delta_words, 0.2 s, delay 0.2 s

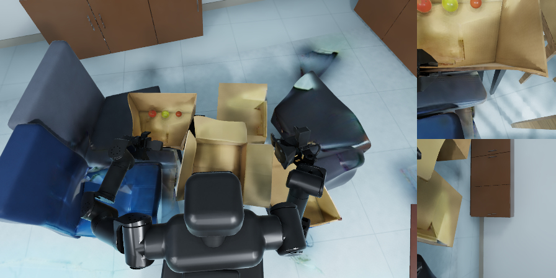R 315 970 600, -29 26 92, 95 -1 30, 105. L -329 1207 651, 24 89 40, -15 44 -89, 5. Camera 1401, -1 87 50, 100 2 0

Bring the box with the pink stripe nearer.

L left 11 up 10 away 3 tipaway 1 close 5
